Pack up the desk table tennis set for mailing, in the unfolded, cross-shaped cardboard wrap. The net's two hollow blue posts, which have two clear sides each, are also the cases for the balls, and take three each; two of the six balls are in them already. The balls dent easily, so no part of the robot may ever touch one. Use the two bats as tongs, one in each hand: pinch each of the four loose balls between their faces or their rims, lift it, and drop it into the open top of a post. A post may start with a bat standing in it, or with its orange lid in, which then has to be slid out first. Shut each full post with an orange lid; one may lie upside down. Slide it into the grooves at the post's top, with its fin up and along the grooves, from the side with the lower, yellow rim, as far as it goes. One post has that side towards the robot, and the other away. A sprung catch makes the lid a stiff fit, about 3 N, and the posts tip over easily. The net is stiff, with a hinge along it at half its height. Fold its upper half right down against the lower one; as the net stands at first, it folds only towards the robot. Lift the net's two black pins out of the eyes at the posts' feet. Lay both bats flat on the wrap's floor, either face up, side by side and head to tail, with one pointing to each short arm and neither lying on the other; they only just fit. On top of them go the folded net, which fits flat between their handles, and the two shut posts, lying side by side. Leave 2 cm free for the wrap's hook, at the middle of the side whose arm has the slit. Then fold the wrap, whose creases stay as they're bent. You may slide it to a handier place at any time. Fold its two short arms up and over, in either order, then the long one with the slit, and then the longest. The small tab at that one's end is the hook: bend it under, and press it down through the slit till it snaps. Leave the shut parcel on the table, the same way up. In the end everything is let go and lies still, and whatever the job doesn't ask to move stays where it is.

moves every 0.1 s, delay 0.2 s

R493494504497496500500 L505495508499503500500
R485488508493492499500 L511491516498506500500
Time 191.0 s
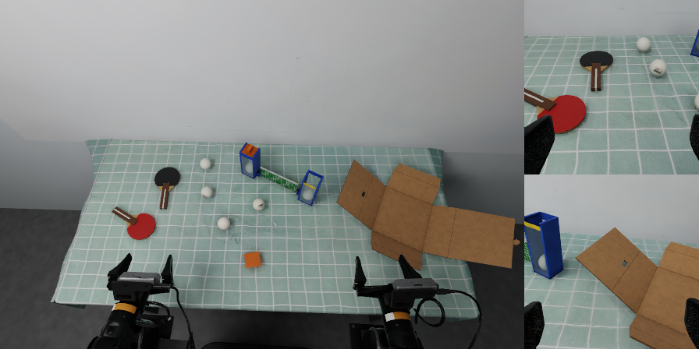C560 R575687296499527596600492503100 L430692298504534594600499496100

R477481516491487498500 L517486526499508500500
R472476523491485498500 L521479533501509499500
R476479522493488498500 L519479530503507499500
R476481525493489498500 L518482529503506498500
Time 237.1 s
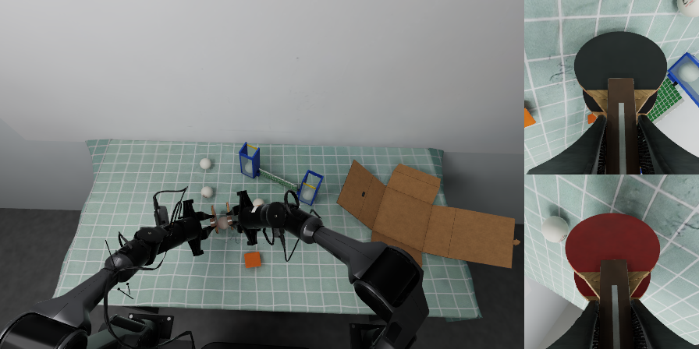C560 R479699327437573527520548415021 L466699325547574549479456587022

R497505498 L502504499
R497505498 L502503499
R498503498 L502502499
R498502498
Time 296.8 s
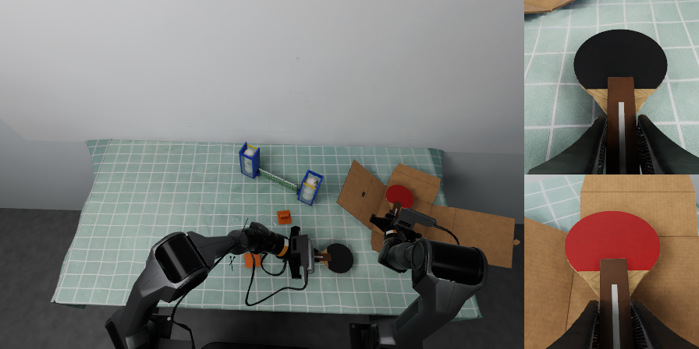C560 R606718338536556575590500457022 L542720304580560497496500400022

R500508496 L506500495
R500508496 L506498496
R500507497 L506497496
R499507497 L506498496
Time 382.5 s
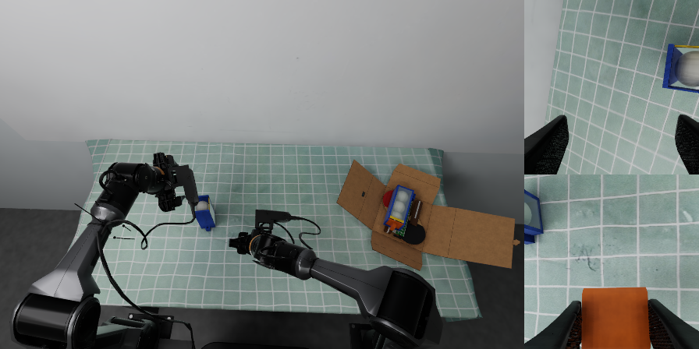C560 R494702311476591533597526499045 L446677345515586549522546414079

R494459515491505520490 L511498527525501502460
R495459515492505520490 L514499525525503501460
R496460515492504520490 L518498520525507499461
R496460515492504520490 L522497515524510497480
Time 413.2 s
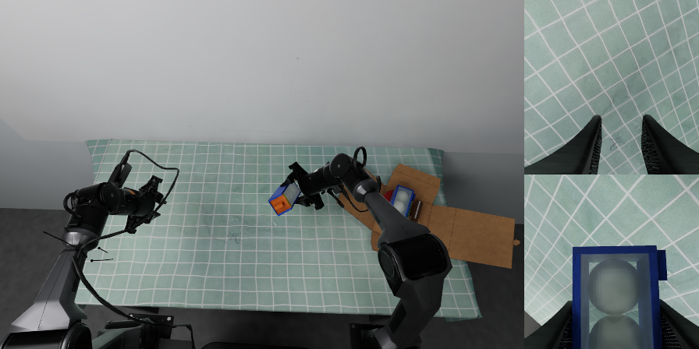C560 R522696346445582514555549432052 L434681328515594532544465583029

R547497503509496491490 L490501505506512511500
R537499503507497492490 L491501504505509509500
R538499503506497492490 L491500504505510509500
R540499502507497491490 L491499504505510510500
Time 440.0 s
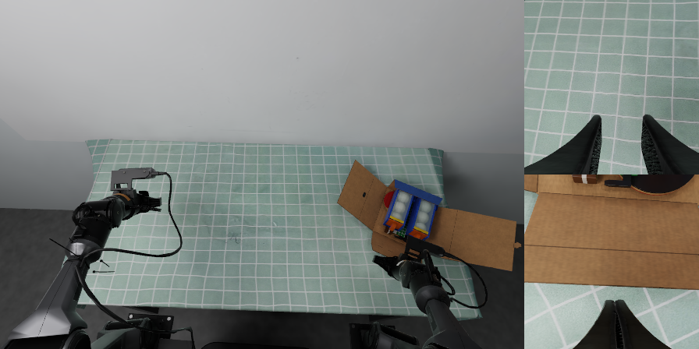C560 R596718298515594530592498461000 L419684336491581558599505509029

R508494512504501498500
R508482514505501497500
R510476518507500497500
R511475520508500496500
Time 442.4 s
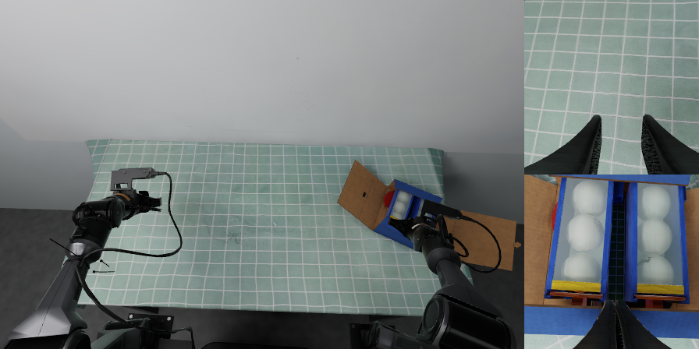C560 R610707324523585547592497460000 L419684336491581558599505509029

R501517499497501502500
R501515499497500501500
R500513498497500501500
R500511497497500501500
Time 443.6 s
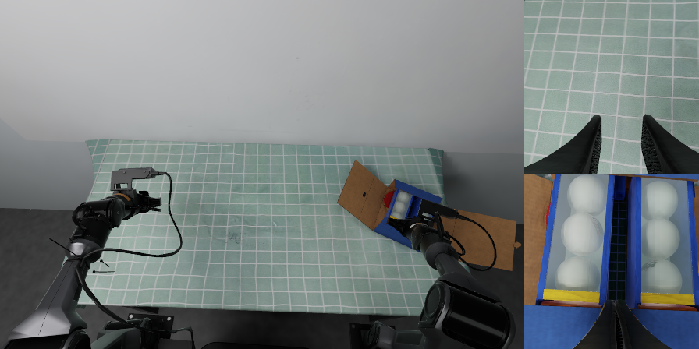C560 R611711326523586546592497460000 L419684336491581558599505509029

R499504497
R499504497
R498490498
R497477499498501502500
R487477510497504504500
R477478525499507506500
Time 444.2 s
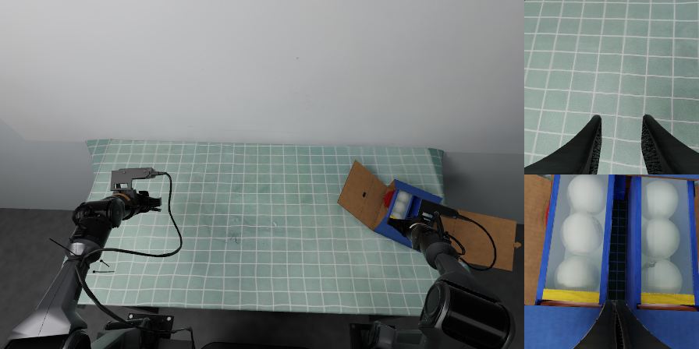C560 R611711325523587544592497460000 L419684336491581558599505509029

R473481535501509506500
R471485536500510505500
R470487534499512504500
R469486535500513503500
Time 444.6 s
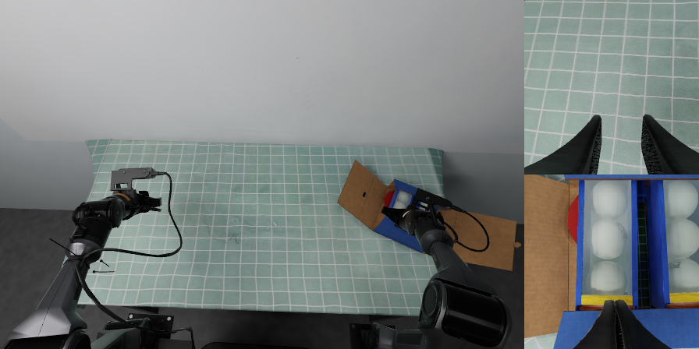C560 R604708331520590538588500453000 L419684336491581558599505509029

R478487526501510501500
R476485524502510500500
R473483525502510499500
R468480529503513499500
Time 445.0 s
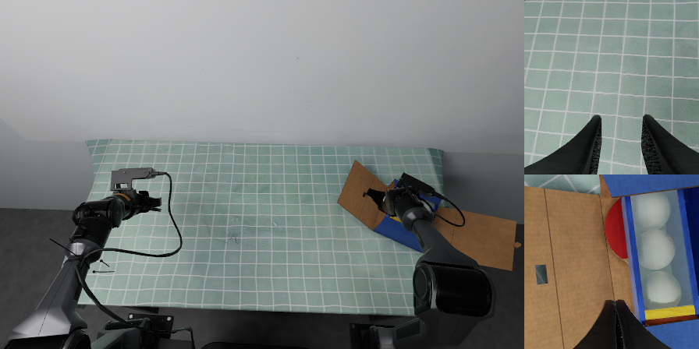C560 R595707340521592533582501443000 L419684336491581558599505509029

R475482523503510499500
R474483521504511499500
R471484521504512498500
R465482525505514497500
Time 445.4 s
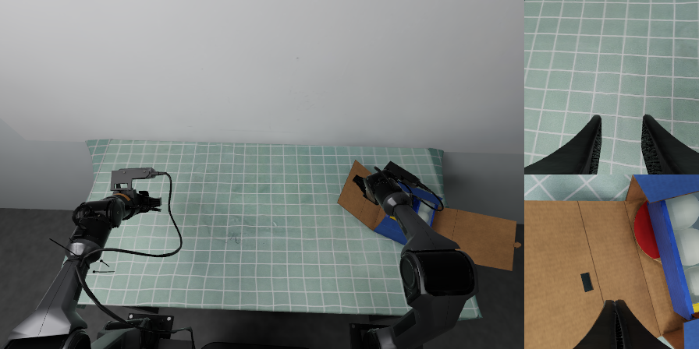C560 R587705348526592530575500434000 L419684336491581558599505509029

R473484519504510497500
R474489517505511497500
R475494516505511497500
R475495517505512497500
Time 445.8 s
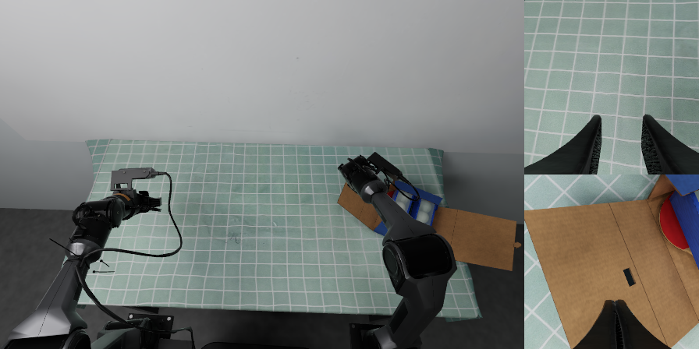C560 R577703355533590529567499426000 L419684336491581558599505509029

R476495515505511497500
R483492511504508498500
R487493508504506498500
R490493507504505499500
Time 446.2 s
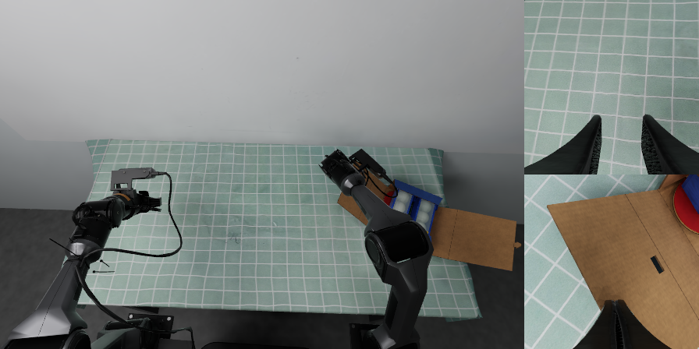C560 R569706359540588526558499418000 L419684336491581558599505509029

R490493507504505499500
R490493507504504499500
R490493506504504499500
R491492506504503499500
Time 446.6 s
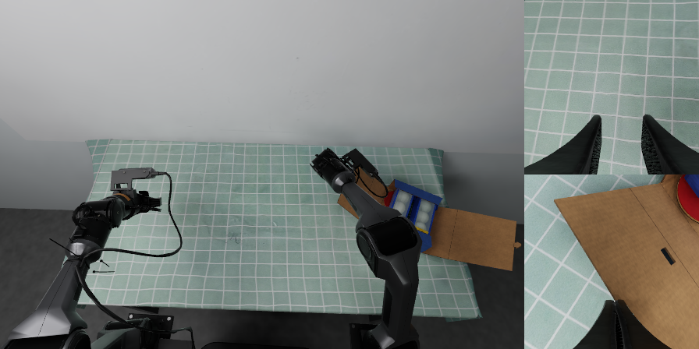C560 R567707361543587525553498415000 L419684336491581558599505509029

R491492506504503499500
R493491505503503499500
R495490504503502500500
R497489503
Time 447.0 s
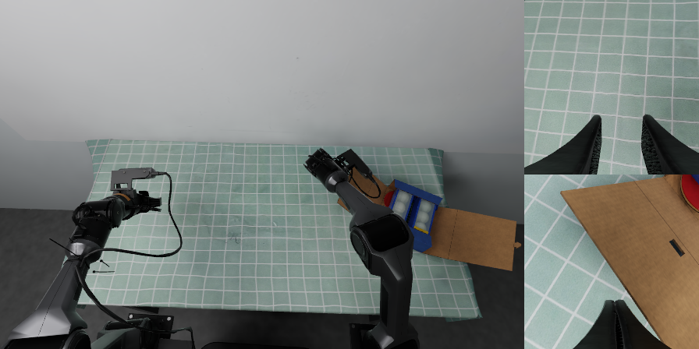C560 R565709362545586525550499413000 L419684336491581558599505509029

R497488503
R497488503
R497488503
R498489502
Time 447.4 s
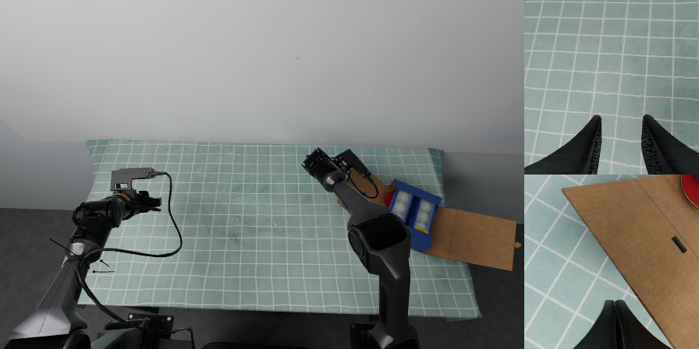C560 R564709363546586524549499413000 L419684336491581558599505509029

R499491502
R499493501
R500494501
R500496500
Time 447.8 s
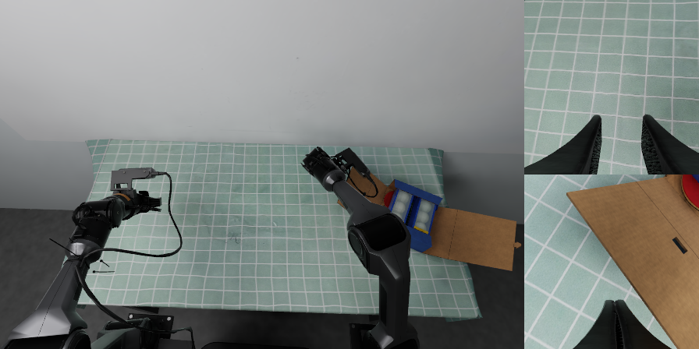C560 R564708363546585525549500413000 L419684336491581558599505509029

hold
hold
hold
hold
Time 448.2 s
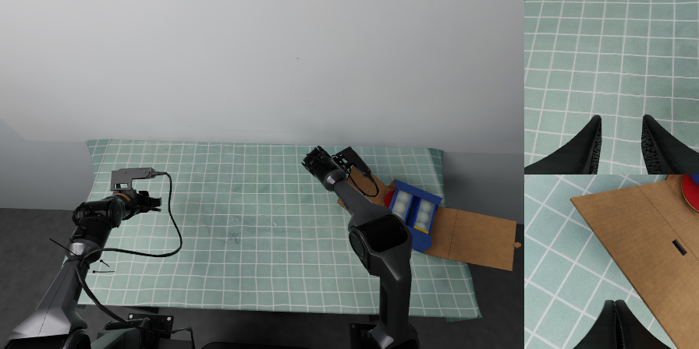C560 R564706363545585526549501413000 L419684336491581558599505509029

R505510503
R510519506
R514525507
R519530507
R524514500
R526495495499500499500
R529482490
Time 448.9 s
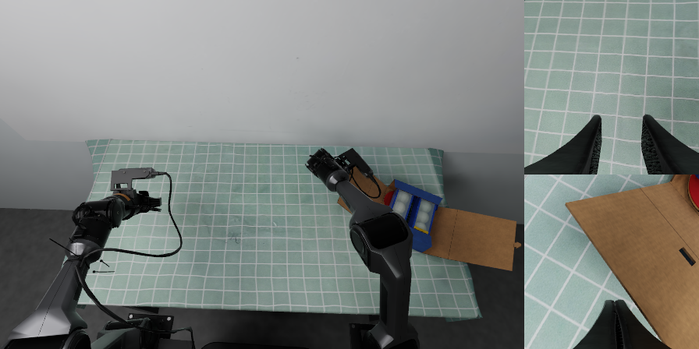C560 R567711365545585527549502413000 L419684336491581558599505509029

R534475486
R539477483
R541482481
R542487480
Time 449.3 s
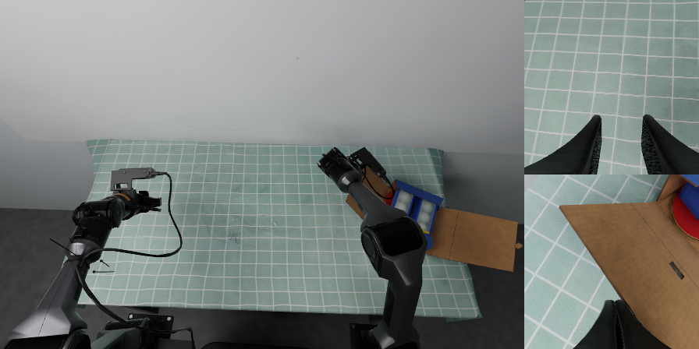C560 R575704362545585528549503413000 L419684336491581558599505509029

R542490480
R541493480
R541496480
R540500480
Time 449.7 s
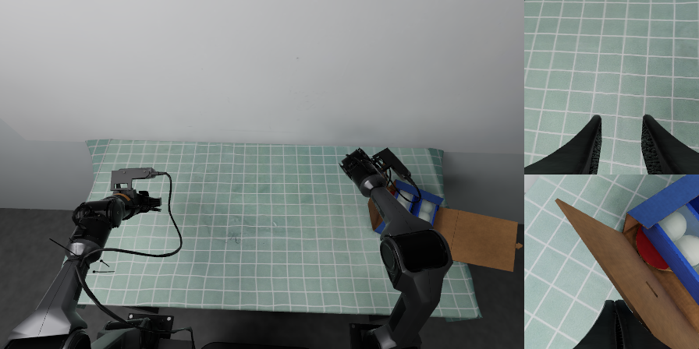C560 R587697356546584528549502413000 L419684336491581558599505509029

R540503481
R539509481
R538513482
R526512488
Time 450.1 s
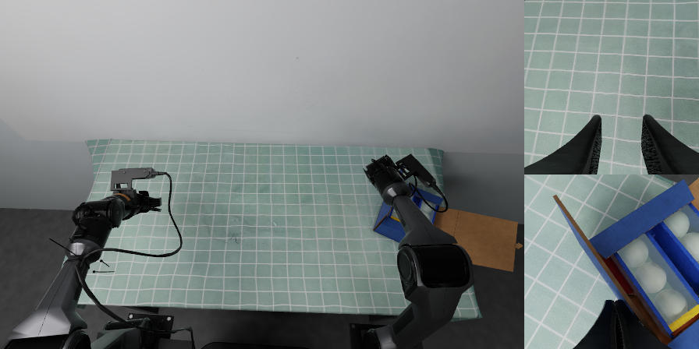C560 R600696350547584527548501412000 L419684336491581558599505509029

R522517490
R519519491499500500500
R519521490
R514517492
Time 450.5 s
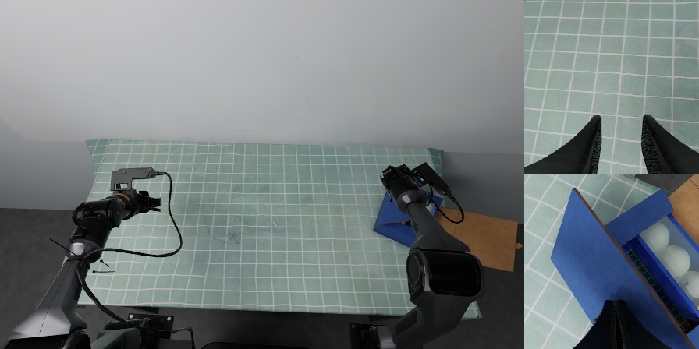C560 R608699345546585527548502412000 L419684336491581558599505509029

R511517495
R509518496
R508519495
R507520495
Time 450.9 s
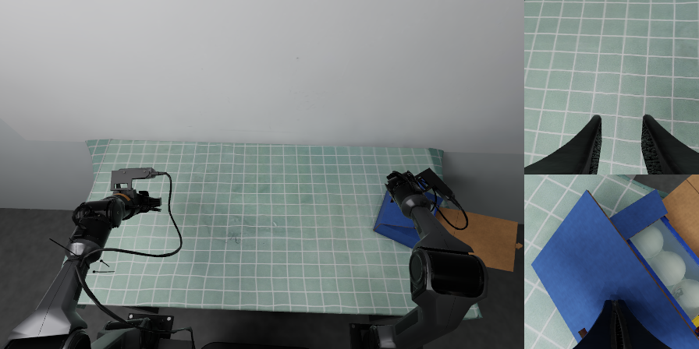C560 R612702344546584528549502413000 L419684336491581558599505509029

R507521495
R506521495
R506521495
R505520495
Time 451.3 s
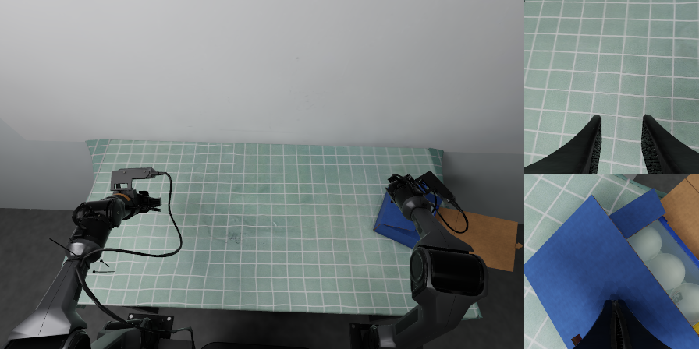C560 R613705343547584528549502413000 L419684336491581558599505509029

R504517495
R503515495
R503513496
R503513496
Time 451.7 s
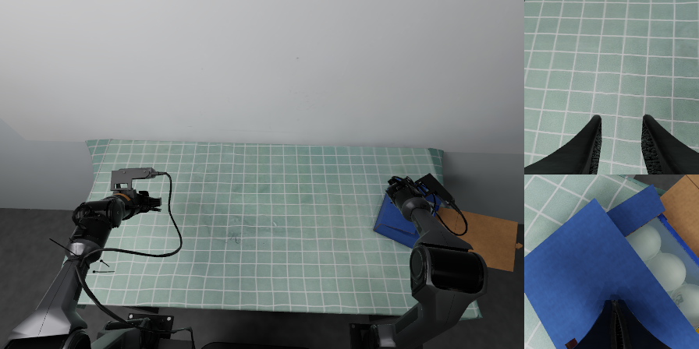C560 R614707343547584528549502413000 L419684336491581558599505509029

R503513496497501501500
R503513496
R502510496
R501506497
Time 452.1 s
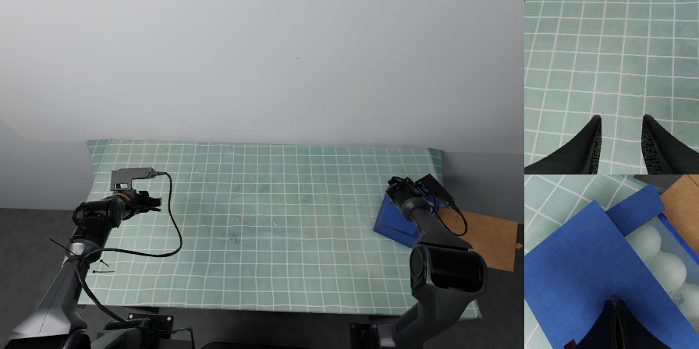C560 R614708343547584528549502413000 L419684336491581558599505509029

R500504498
R500502498
R500502498
hold
